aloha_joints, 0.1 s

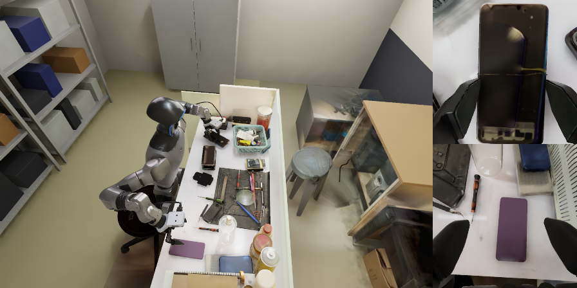R joints 59 -53 -85 -40 76 62 28, 140 -314 128, 67 8 -74, 12 -99 0, 80. L joints 48 63 45 -25 -39 41 -43, 143 312 31, 43 -21 -88, -46 -89 -1, 69. Camera 331 -650 1002, -13 68 -73, 98 18 0
[0.846, 1.106, 0.779, -0.438, -0.678, 0.709, -0.749, 0.84, 1.033, -0.933, -1.475, -0.697, 1.332, 1.084, 0.484, 0.98]

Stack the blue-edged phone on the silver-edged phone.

[0.900, 1.120, 0.909, -0.478, -0.719, 0.770, -0.801, 0.70, 1.033, -0.933, -1.475, -0.697, 1.332, 1.084, 0.484, 1.00]
